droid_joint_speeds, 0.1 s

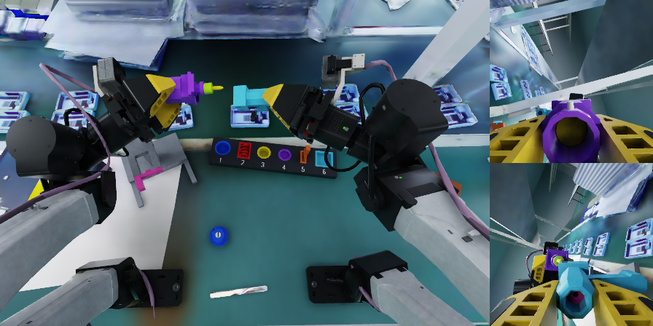R joints 13 57 28 26 -44 62, 278 -47 271, 54 84 -4, 35 -26 -90, 26. L joints 5 70 20 69 60 -96, 292 114 274, 55 -82 16, -25 3 97, 38. Camera 22 2 590, 41 -1 -91, -2 -100 0

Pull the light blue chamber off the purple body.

[-0.02, 0.22, 0.40, -0.81, -0.22, -0.97, 1.00, 0.00, 0.00, 0.00, 0.00, 0.00, 0.00, 0.79]
